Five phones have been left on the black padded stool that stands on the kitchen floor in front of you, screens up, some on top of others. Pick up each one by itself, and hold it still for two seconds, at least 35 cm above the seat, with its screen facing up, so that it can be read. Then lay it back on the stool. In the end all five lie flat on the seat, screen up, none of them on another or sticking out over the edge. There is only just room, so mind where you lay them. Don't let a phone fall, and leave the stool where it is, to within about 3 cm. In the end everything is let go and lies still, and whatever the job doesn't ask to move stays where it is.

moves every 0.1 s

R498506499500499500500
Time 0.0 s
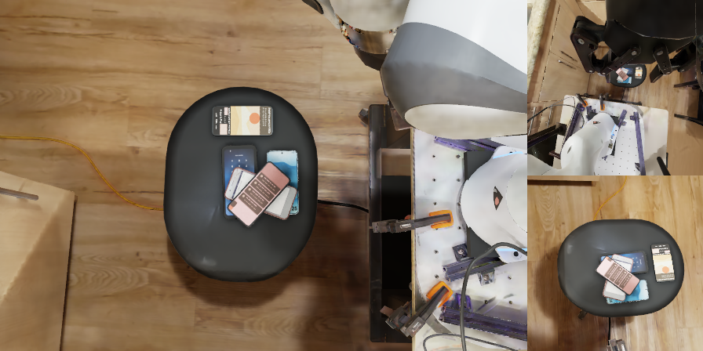C583 R544672298529595486510482402088e632577266

R496512498500498501500
R489528495500495503500
R482542493500492504500
R472560488500486506500
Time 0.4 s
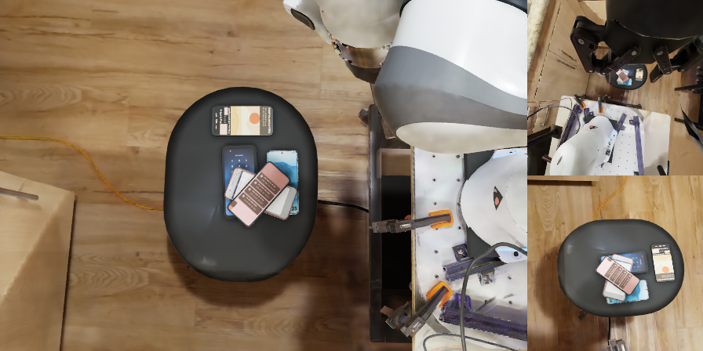C583 R540679297527596488515483403088e629576267

R465571485500482507500
R460579483500479508500
R457581482500477508500
R457583483500477508500
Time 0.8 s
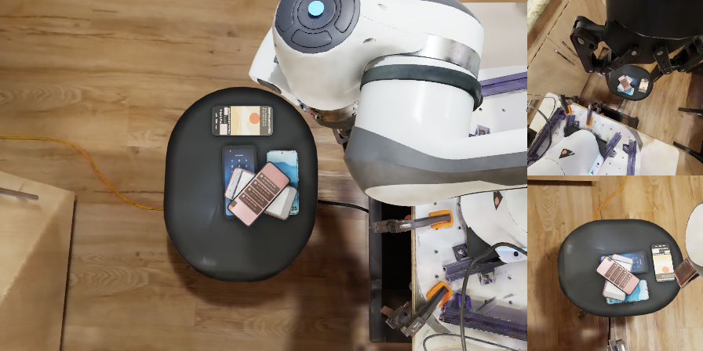C583 R530698291520598493533486407088e617572271

R456583484500477507500
R457585484500478507500
R457587486500479507500
R459589488501480506500
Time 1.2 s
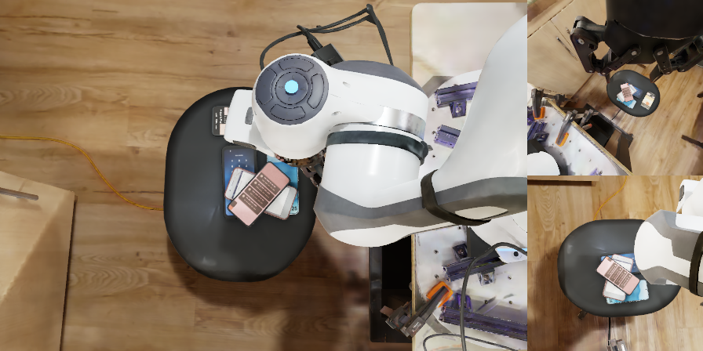C583 R516724283510599495556491418088e585572271

R459591492502480506500
R459593493503481505500
R460597493503482505500
R465601495502485504500
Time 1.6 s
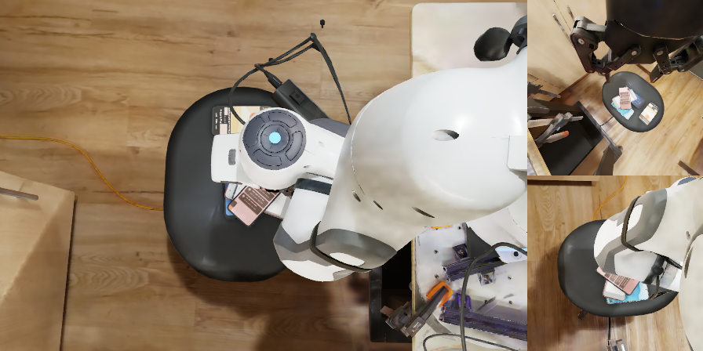C583 R508745279504600499569496428088e556581265

R470603497500489503500
R478605500499493502500
R483606501499496502500
R487606501499498502500
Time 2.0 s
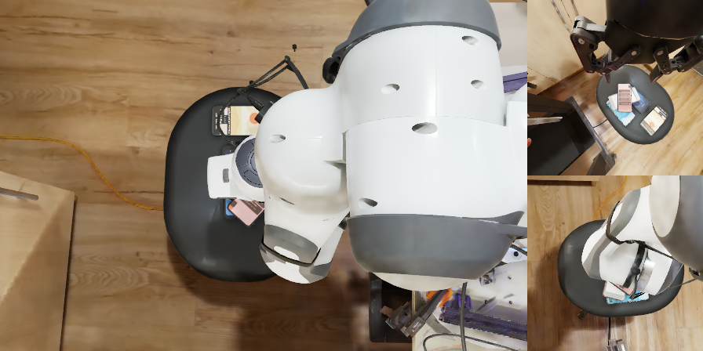C583 R503776278503600500575498434088e530608271

R489606500
R489594500
R489582500
R488561501
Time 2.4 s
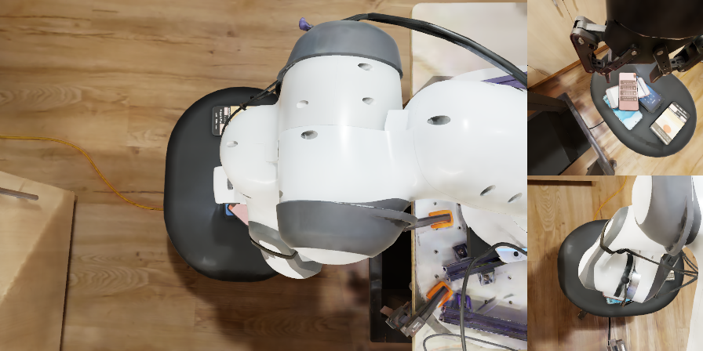C583 R503800278503600501576498435088e519631274

R487543500499500503500
R488527500
R489516500
R491509500
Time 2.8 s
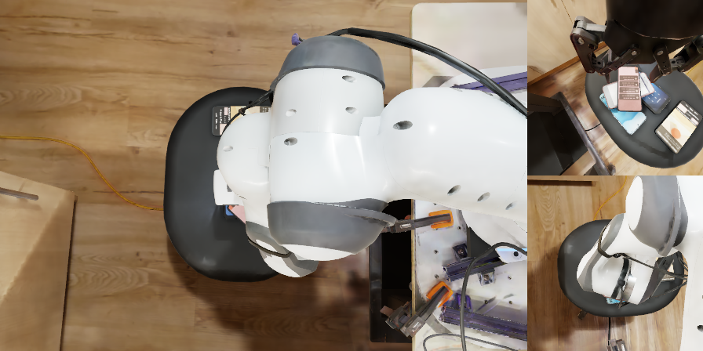C583 R502811278502600501576499435088e518642274

R492505500
R494503500
R495502500
R496502500
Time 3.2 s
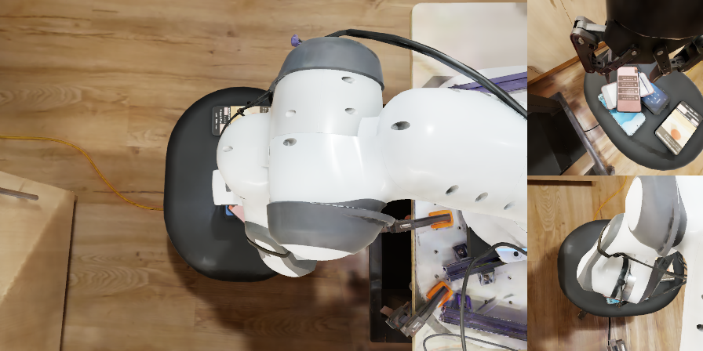C583 R501811278502600501576499435088e517643274

R496502500
R497502500
R498501500
hold
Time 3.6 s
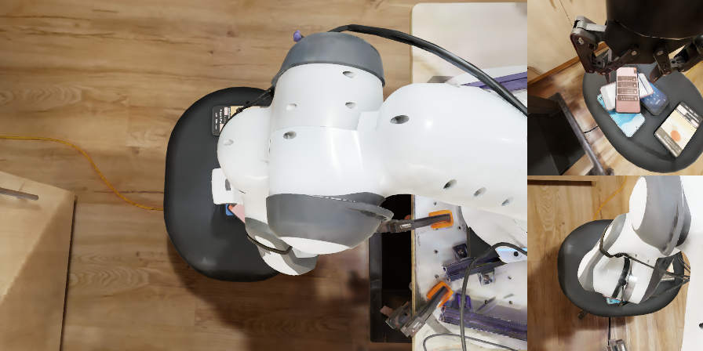C583 R500812278501600500576499435088e518644276

hold
hold
hold
hold
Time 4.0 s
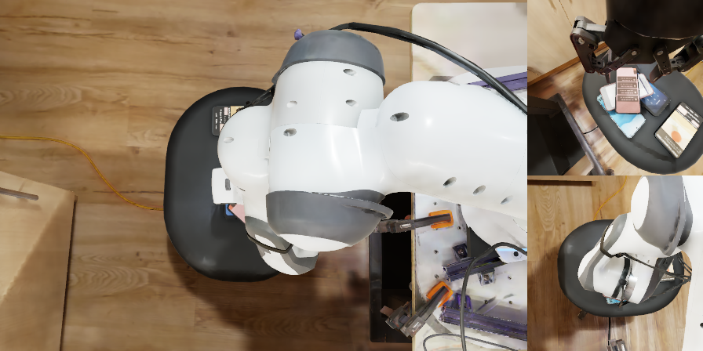C583 R500812278501600499576499435088e518644276

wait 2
R500504500
R500508501
R499515502500501500500
R498521502
R498525503500502500500
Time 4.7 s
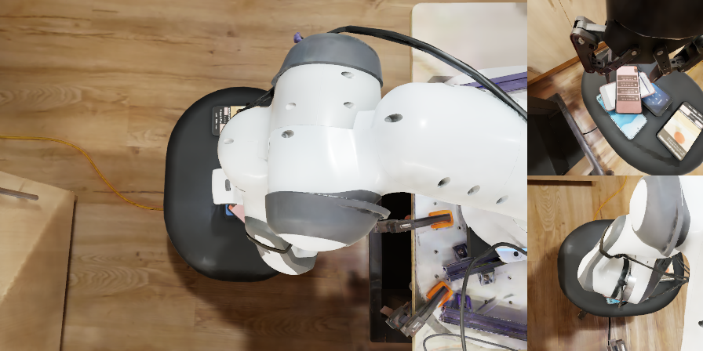C583 R500815278501600499576499435088e517647277

R498527503
R498528503
R498527503
R498524503
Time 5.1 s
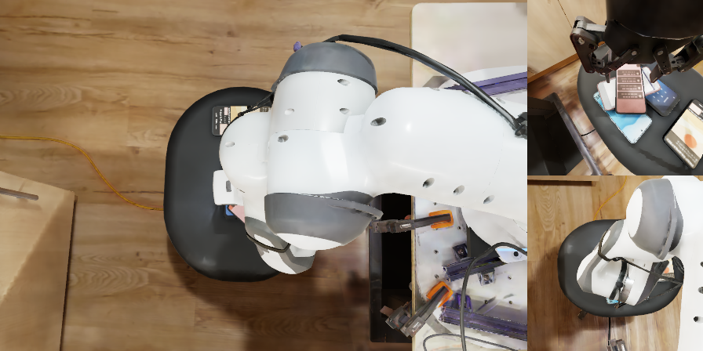C583 R500822278501600499575499434088e517654277

R498520503
R498515504
R498511504
R499507504
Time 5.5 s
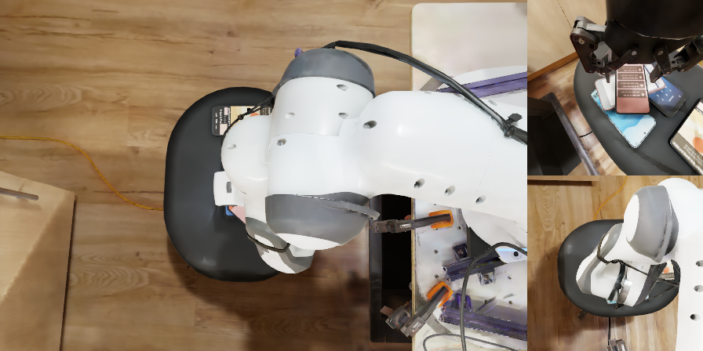C583 R499826278500600499575499434088e518658277

R499505504
R500503504
R500502504
R501501504
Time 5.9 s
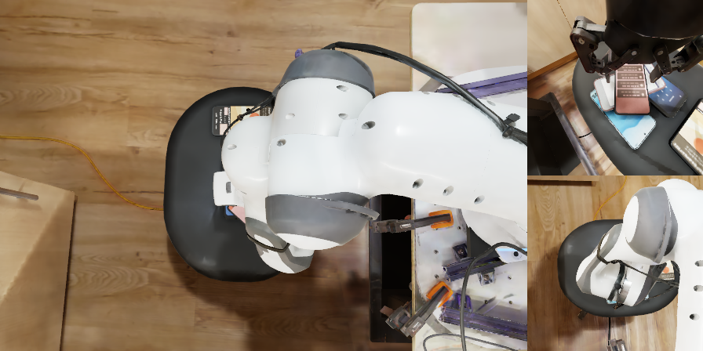C583 R499826278500600499575499434088e518659277

R501501504
R501501504
R501501503
hold
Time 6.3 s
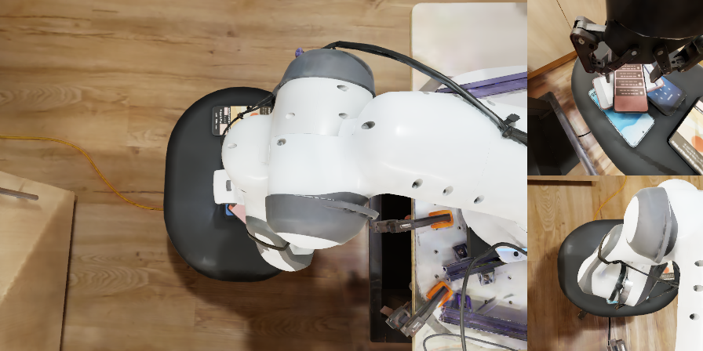C583 R499826279500600499575500434088e518659277

hold
hold
hold
R501500499500500499460
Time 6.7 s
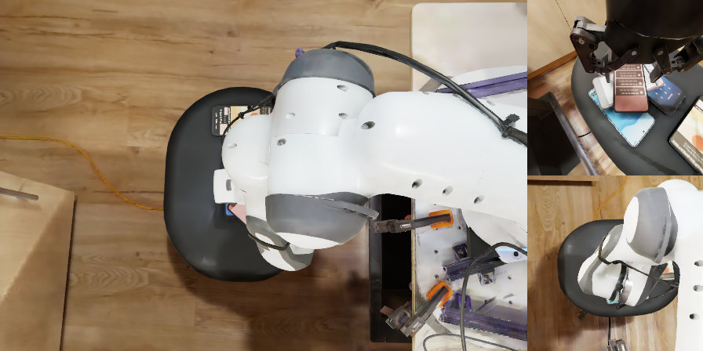C583 R499827279500600499575499433087e518659277

R501500499500500499460
R500499499500500499460
R500499499500500500460
R500499500500500500460
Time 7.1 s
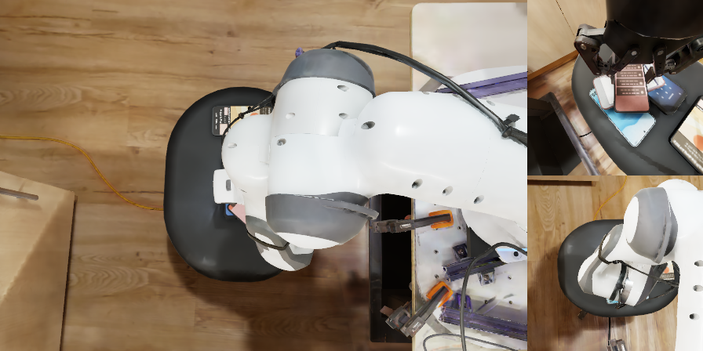C583 R499827279501600499574499433070e518659277

R500499500500500500460
R500494500500500500460
R500490500
R500477500
R500464500
R500443498500501500490
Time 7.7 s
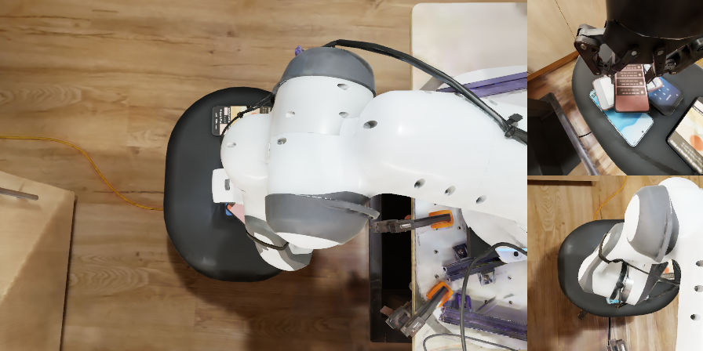C583 R499824279500600499574499433070e518655277

R501425496500502499490
R502408490500506499490
R503397484500510499490
R505391478500514498490
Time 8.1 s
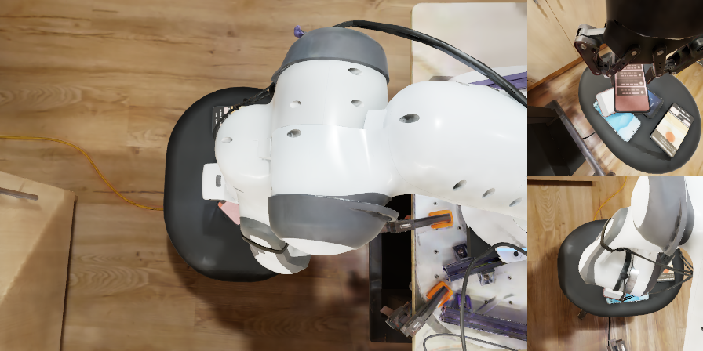C583 R495804278499600499570500428070e519637274

R506389473500516498490
R507389470500518498490
R507390470500519499490
R508391475500518499490
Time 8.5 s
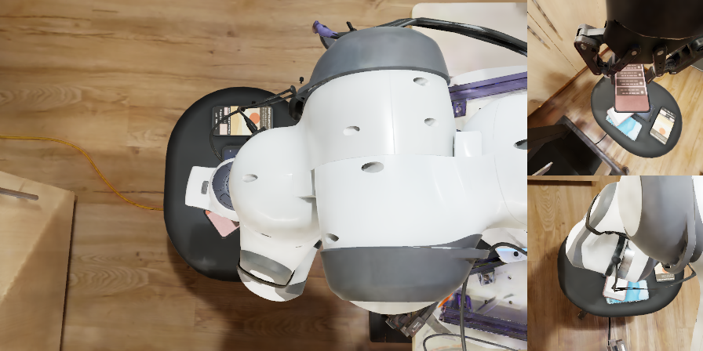C583 R493777269500600499556499417070e528611264

R509392478500517499490
R510399484500514500490
R511406487499511500490
R513424490499507500490
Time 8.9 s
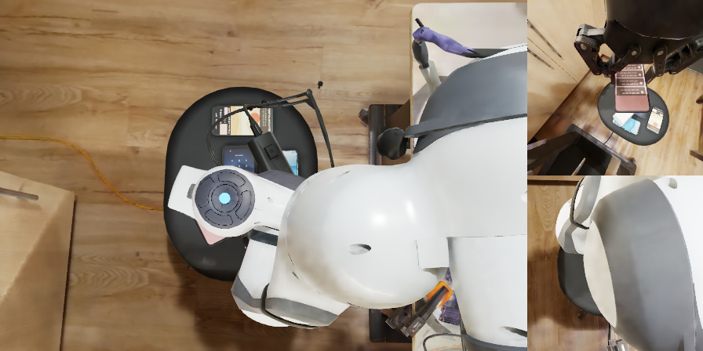C583 R491751265501600500545500411070e546590254

R514440494499504500490
R513459497
R512473498
R509484499
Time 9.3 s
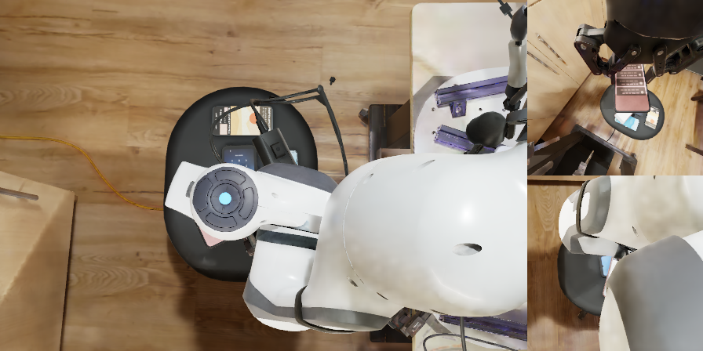C583 R493740264502600501542500409070e557582254

R507489498
R505492498
R504493498
R504492497
R503492497
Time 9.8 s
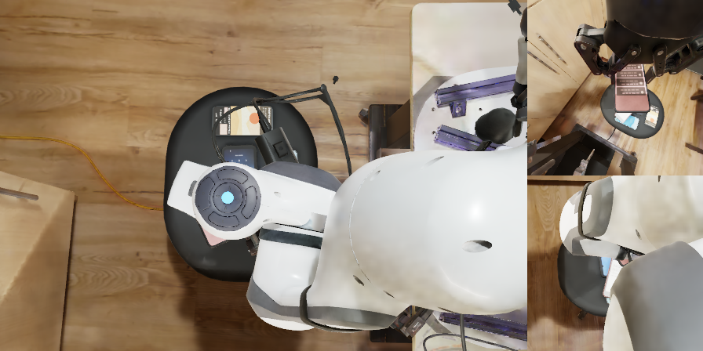C583 R494739264502600501542500409070e558581254

R503493498
R502494498
R502496499
R501498500
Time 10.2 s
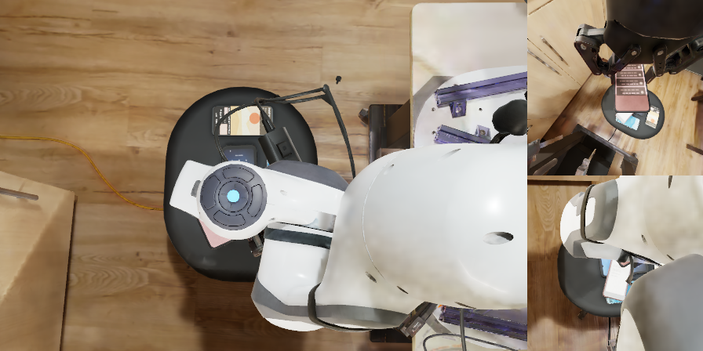C583 R495737264501600500542499409070e560580255

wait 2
R499502501
R499502500
R499502500
R499502500
R499502501
R499502501
R499502501
R499502501
R499502501
R499502501
R498501501
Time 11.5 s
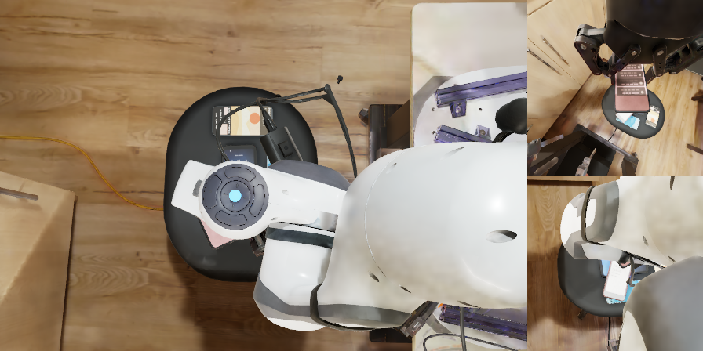C583 R495737264501600500542499409070e561579255

R498500500
R497500500
R497500500
R498500500
hold
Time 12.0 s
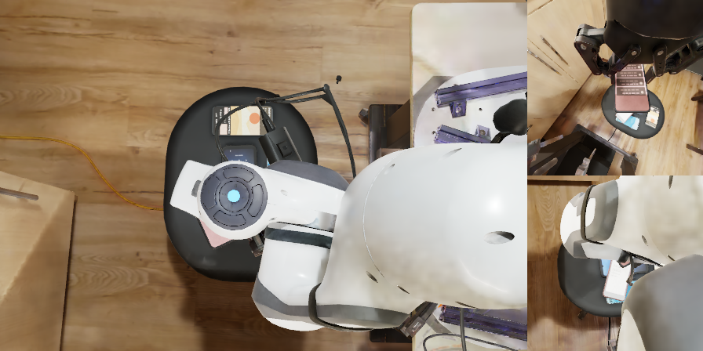C583 R495737264501600500542499409070e560580255

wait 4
R500505500
R500511500
R499527498499501501490
R497541496499503501490
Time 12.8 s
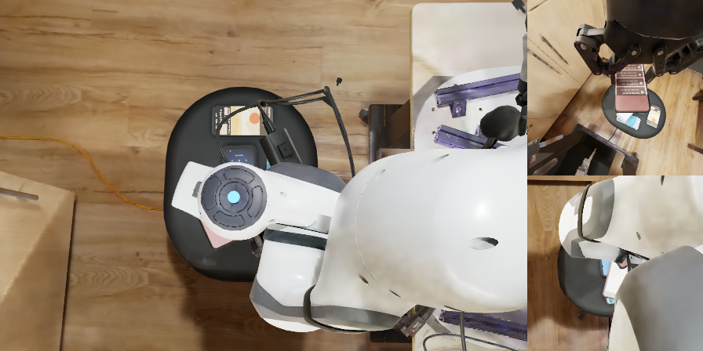C583 R495739263502600499542499409070e559580254

R494561491500507501490
R492576488501511501490
R490587482501515501490
R489593479501518501490
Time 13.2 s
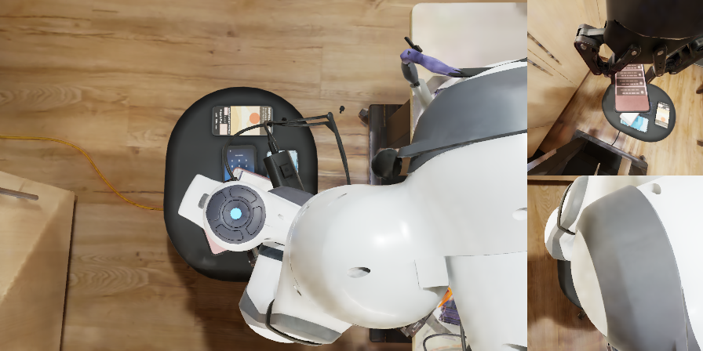C583 R495759259501600499533499406070e542594251

R487595476500521501490
R486594475500522501490
R486594477500522501490
R487594479500520502490
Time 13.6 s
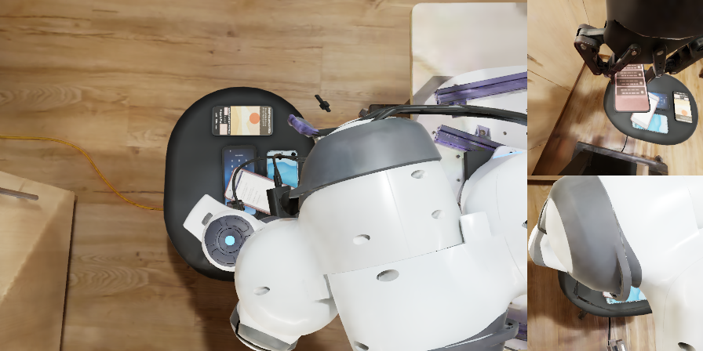C583 R493781252502600499518499402070e528614248

R489595486500516502490
R491595491500512502490
R493588497500509503490
R493580499500507503490
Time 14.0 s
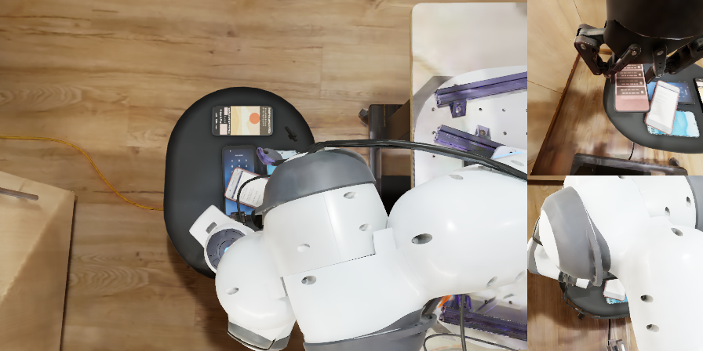C583 R492809249503600499508499400070e520641246

R494566500500505503490
R494554499500504503490
R493541498500504503490
R494533498500503503490
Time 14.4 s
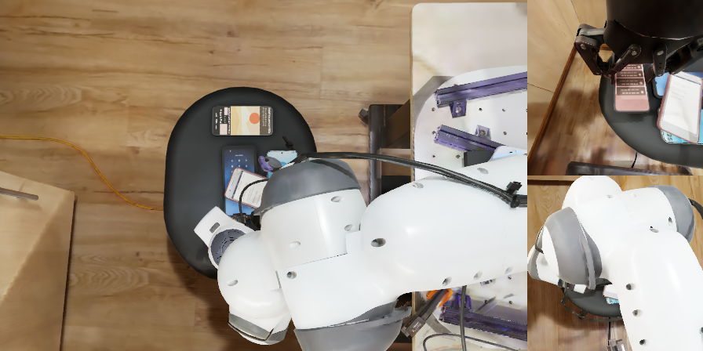C583 R491825249502600499506499400070e519657247

R495525499500503503490
R497521499500503502490
R499516500501503502490
R500513500501503501490
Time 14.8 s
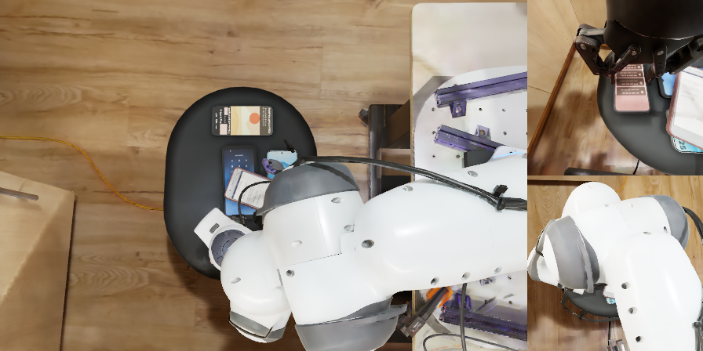C583 R490830248501600499506498400070e520663247

R501511500
R501509500
R502507501
R503505501
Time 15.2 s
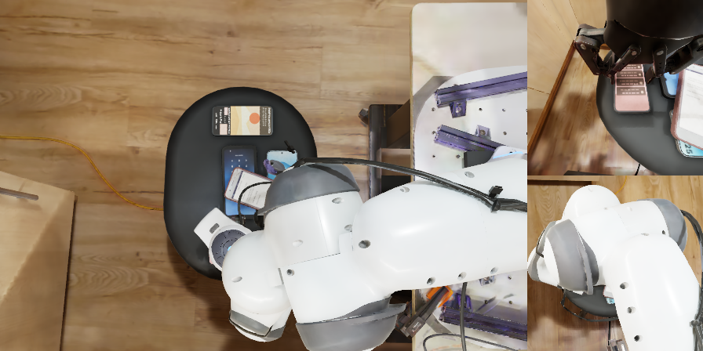C583 R489832248501600498505498400070e520665247

R503503501
R503503501
R503503501
R503503501
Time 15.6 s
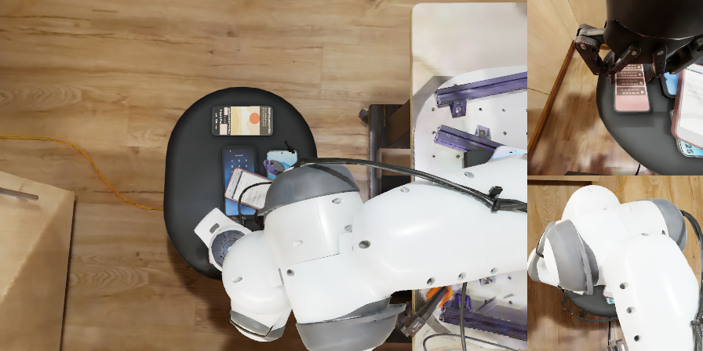C583 R489832248501600499504499400070e520665247

R503503501
R503503501
R503503501
R503503501
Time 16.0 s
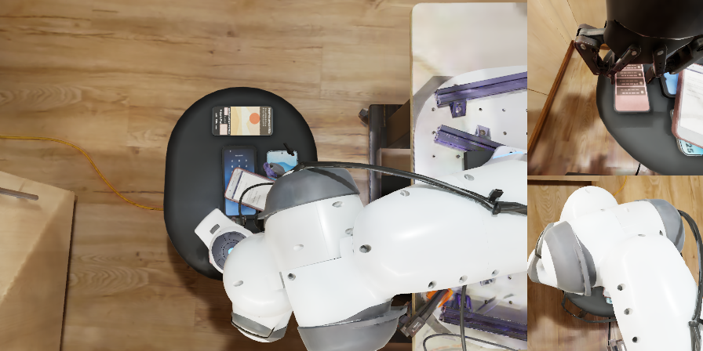C583 R490832248501600499504499400070e520665246

R503502501
R503502501
R503502501500500500514
R503502501500500500511
